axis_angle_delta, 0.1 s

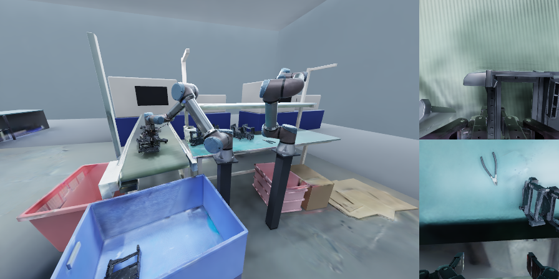R 378 -349 428, 48 1 -88, 1 100 2, 88. L 389 865 19, 0 -1 -100, -100 -6 0, 19. Camera -900 611 473, 93 -22 -30, -23 -97 0

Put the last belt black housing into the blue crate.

left position: -3.0 -0.4 8.4; rotation: 0.67 -0.48 0.57 0.4; gripper: 0.0
